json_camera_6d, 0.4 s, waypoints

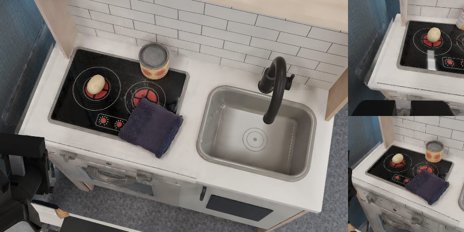R -263 96 886, 9 -55 83, 99 10 -4, 0. Camera 874, 0 -35 -94
{"arm": {"position": [-0.263, 0.096, 0.886], "rotation": [0.066, -0.830, -0.554, 0.994, 0.104, -0.037], "gripper": 0.000}}

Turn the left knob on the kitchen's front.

{"arm": {"position": [-0.260, 0.097, 0.921], "rotation": [0.087, -0.856, -0.510, 0.988, 0.141, -0.068], "gripper": 0.000}}
